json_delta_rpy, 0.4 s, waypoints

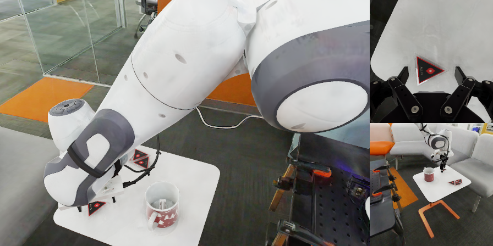R 674 131 9, 0 0 -100, -72 -69 0, 88. Camera 312 412 632, 29 -73 -61, -91 -40 5

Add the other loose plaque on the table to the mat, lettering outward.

{"arm": {"position": {"x": -1.0, "y": -0.8, "z": 2.0}, "rotation": {"roll": 0.0, "pitch": 0.1, "yaw": 0.1}, "grip": 1.00}}
